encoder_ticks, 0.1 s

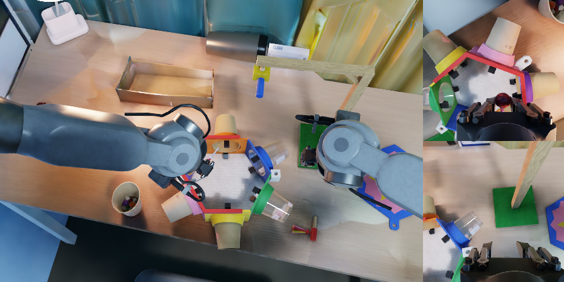R joints 31 41 -81 104 146 -22 60, 515 -187 173, 31 0 -95, -1 -100 0, 45. L joints -38 -59 99 -103 47 -26 38, 471 74 139, 23 -12 -96, 47 88 1, 27. Camera 120 -13 1089, 40 7 -91, 18 -98 0
2398,2514,1124,3228,3712,1802,2725,45,1616,1371,3172,871,2579,1757,2482,27

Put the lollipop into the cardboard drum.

2398,2514,1124,3228,3712,1802,2725,44,1650,1328,3170,904,2592,1770,2476,0
